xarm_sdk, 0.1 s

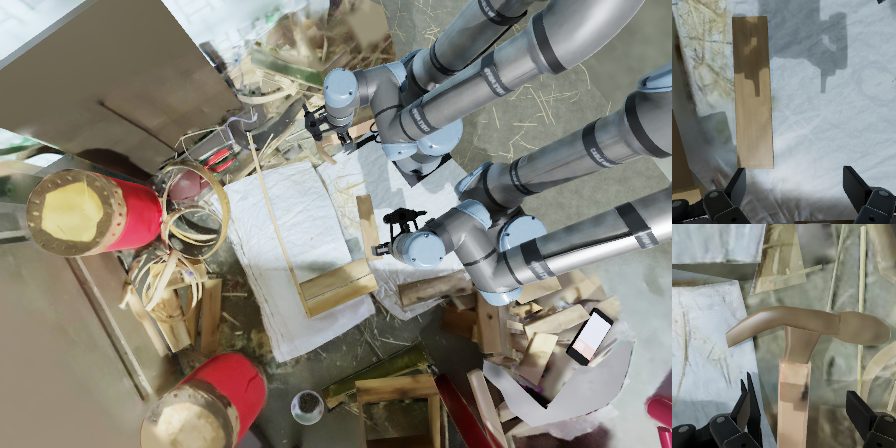R 162 -372 52, 0 0 -100, -22 -98 0, 88. L 243 16 108, 0 -1 -100, -89 45 0, 87. Camera 367 -110 1024, -2 -3 -100, -80 60 0
right.set_servo_cartesian([161.6, -372.0, 52.0, -179.8, 0.1, -12.8])
right.set_gripper_position(850)
left.set_servo_cartesian([243.4, 15.6, 108.0, -179.8, -0.3, -116.9])
left.set_gripper_position(844)

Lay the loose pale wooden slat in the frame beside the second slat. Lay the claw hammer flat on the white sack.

right.set_servo_cartesian([161.6, -372.0, 52.0, -179.9, 0.1, -12.9])
left.set_servo_cartesian([247.0, 1.8, 98.3, -180.3, 0.0, -116.8])
left.set_gripper_position(627)
